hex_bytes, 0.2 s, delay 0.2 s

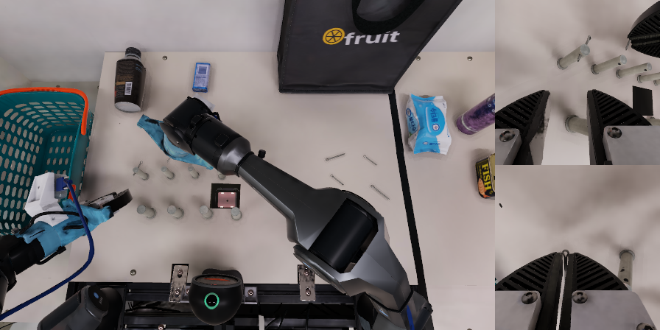R -169 618 218, -34 93 16, 82 37 -43, 5. L -279 616 115, 40 71 58, 86 -51 3, 32. Camera 691, -1 96 29, 100 1 0

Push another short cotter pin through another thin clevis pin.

7DE7F97FF800800800FAE800800800800800800A74
